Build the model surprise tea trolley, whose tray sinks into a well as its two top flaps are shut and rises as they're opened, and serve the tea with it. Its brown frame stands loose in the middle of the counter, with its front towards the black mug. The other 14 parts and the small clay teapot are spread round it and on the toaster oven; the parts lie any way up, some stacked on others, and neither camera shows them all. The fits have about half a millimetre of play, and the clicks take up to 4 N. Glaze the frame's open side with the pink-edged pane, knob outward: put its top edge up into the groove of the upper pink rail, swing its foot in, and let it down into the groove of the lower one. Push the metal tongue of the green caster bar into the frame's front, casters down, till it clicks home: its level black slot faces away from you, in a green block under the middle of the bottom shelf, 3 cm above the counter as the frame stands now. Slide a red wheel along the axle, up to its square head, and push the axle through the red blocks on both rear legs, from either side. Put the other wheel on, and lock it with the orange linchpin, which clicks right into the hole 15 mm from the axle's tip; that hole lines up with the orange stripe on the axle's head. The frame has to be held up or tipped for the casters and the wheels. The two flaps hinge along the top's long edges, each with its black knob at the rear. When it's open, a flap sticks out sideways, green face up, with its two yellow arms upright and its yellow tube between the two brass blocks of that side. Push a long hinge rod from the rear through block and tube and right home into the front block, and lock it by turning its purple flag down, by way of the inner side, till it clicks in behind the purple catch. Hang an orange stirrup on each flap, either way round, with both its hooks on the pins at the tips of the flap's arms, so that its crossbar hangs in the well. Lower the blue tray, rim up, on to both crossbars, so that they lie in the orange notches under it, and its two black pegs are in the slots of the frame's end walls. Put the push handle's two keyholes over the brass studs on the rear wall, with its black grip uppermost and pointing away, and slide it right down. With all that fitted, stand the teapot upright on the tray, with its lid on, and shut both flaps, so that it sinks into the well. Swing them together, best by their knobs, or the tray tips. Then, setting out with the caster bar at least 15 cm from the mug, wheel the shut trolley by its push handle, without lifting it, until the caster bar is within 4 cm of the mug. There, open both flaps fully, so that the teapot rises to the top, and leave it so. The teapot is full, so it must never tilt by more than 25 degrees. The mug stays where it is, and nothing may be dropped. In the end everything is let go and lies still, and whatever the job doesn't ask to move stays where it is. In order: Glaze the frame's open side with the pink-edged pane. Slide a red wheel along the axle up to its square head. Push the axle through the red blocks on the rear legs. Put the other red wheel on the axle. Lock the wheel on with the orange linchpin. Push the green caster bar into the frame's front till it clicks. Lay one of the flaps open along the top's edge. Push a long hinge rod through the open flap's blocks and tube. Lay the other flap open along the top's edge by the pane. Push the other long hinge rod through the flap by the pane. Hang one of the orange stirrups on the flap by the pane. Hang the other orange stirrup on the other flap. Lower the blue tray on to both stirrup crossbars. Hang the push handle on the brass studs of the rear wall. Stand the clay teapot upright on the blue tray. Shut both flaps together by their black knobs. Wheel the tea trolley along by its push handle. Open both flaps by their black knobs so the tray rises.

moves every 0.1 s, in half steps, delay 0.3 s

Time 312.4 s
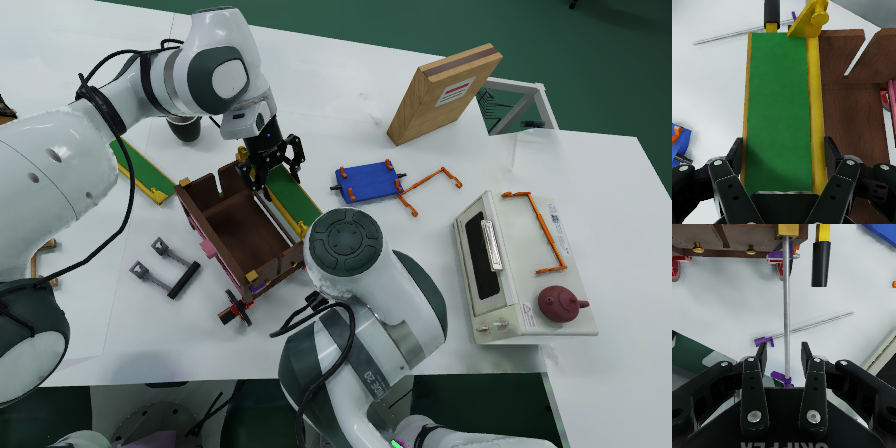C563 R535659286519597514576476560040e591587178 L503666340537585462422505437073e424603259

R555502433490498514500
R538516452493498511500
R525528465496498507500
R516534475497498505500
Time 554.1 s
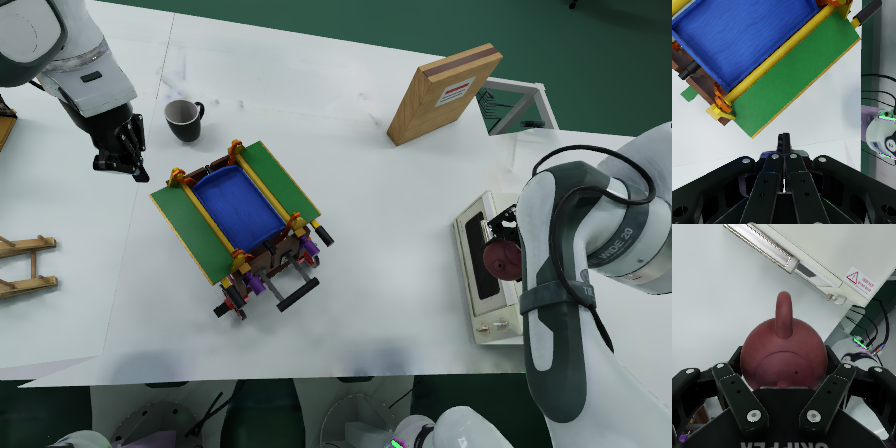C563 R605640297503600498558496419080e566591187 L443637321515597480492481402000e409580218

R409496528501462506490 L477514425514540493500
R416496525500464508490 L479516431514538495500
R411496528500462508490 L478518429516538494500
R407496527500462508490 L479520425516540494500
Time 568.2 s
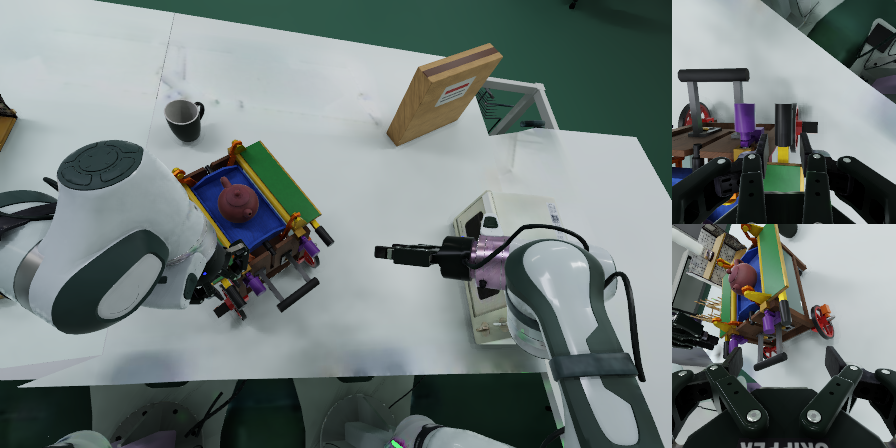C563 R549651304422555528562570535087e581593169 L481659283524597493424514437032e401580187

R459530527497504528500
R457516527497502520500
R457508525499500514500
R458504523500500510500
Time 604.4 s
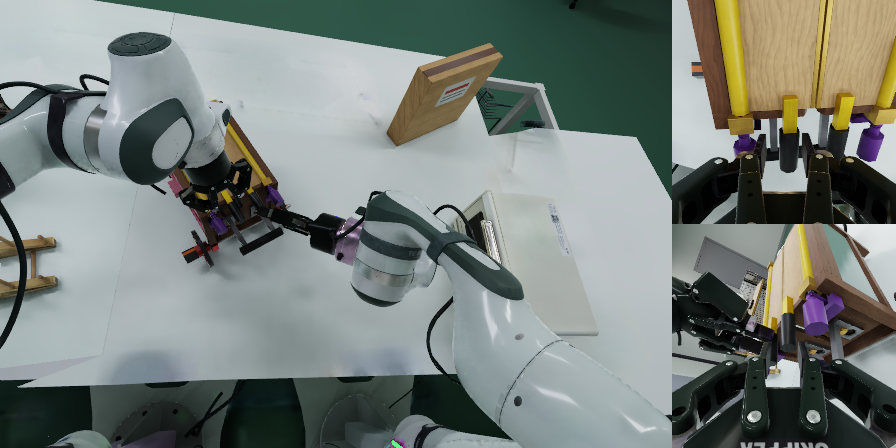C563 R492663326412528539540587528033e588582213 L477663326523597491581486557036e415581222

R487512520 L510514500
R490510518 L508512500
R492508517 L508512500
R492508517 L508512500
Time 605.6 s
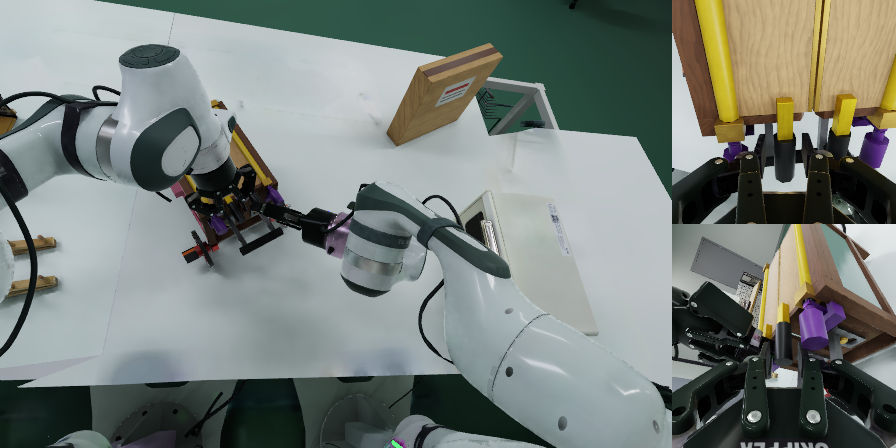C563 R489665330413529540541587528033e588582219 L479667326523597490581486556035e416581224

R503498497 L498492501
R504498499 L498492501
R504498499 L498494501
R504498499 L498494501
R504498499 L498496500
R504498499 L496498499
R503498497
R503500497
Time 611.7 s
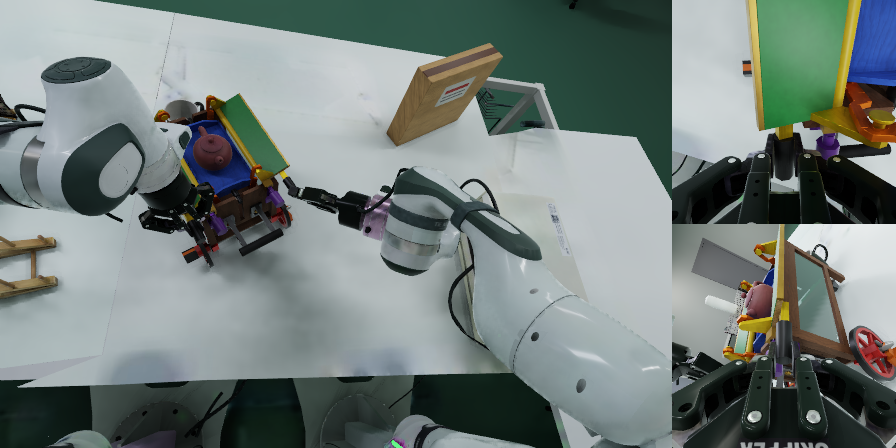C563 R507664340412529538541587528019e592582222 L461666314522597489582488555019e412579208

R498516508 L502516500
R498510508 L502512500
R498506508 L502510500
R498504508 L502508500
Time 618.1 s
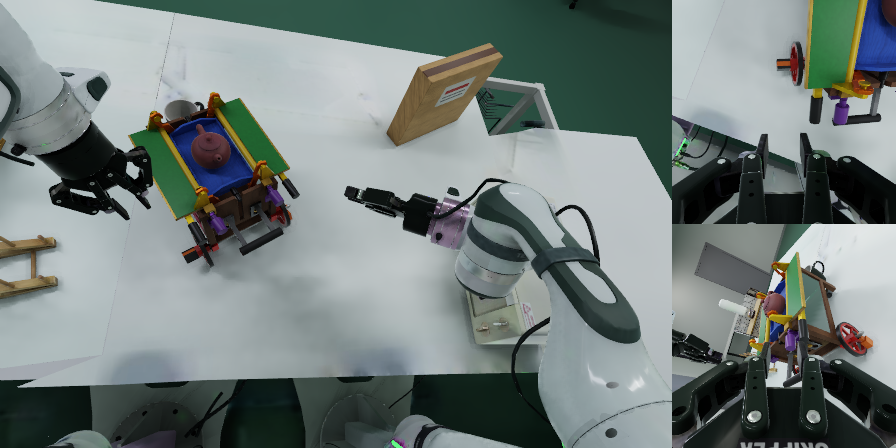C563 R534646332413529540541587528032e590582196 L444638309523597491582486556032e409579197

hold
hold
hold
hold
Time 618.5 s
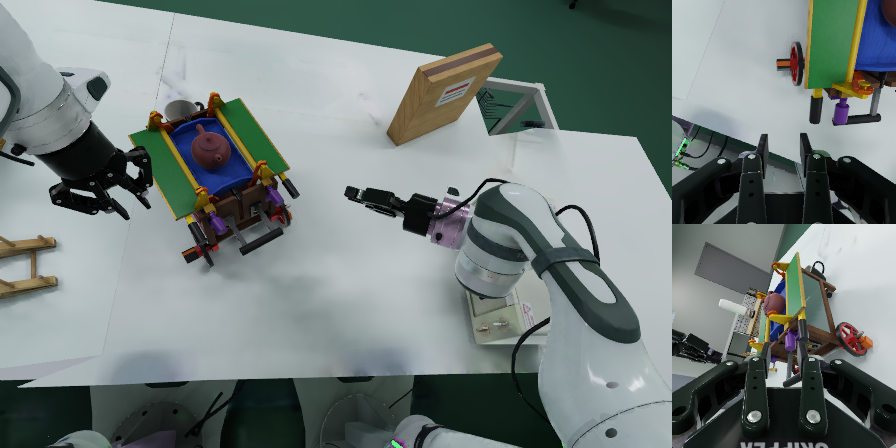C563 R534646332413529540541587528032e590582196 L444638309523597491582486556032e409579197

done
